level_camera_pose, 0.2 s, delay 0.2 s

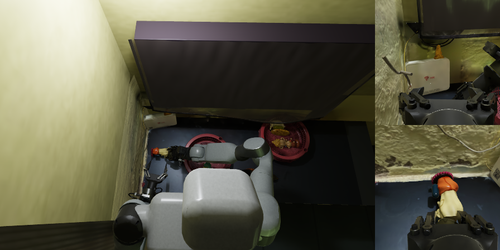R -152 1484 374, -65 74 17, 15 -8 98, 43. L -178 1335 286, 19 26 95, 98 1 -19, 89. Camera 1540, -1 93 36, 100 1 0
R462871343435574517515492598043 L455834322519526595598501481089

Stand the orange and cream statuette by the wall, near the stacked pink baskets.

R481854352451585521503478597000
